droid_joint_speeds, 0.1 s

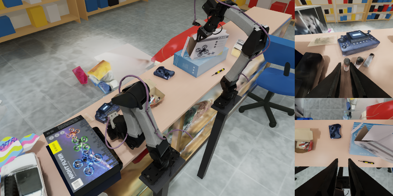R joints -13 75 91 -80 -7 -12, 275 -354 304, 47 1 -88, 0 -100 -1, 23. L joints 9 114 10 81 14 6, 345 323 32, 92 -11 -38, -11 -99 0, 20. Camera -289 714 857, 51 -55 -66, -73 -68 0

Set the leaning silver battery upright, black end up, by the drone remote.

[0.00, 0.00, 0.00, 0.00, 0.00, 0.00, 0.74, 0.07, -0.81, -0.16, -0.67, 0.07, 0.03, 0.79]
